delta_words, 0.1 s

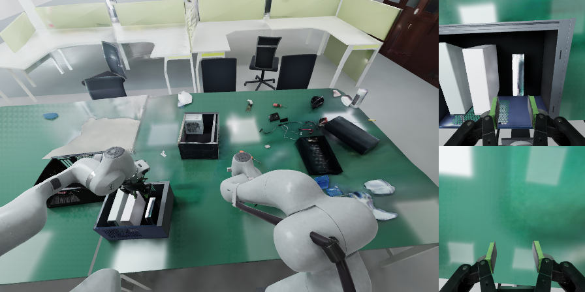R 85 960 518, 0 100 0, 97 0 23, 60. L -409 859 481, -4 100 5, 100 4 4, 48. Camera 1095, -2 73 69, 100 2 0

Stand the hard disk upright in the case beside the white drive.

R right 0 close 1 L right 7 up 12 near 7 tipnear 1 cw 1 tipright 2
